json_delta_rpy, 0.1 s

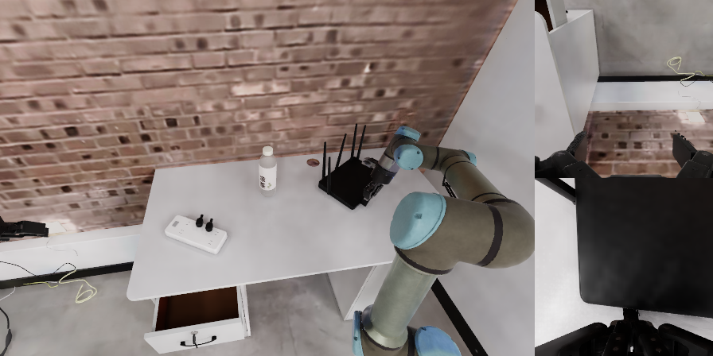R 521 -518 15, -13 32 -94, 51 -79 -35, 1. L 376 529 241, 48 -2 -88, 2 100 -1, 88. Camera -117 -16 817, 72 -12 -69, -16 -99 0

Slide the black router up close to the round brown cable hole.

{"right": {"position": {"x": 0.7, "y": 1.5, "z": -0.1}, "rotation": {"roll": 0.0, "pitch": 0.0, "yaw": -0.3}, "grip": 0.00}}
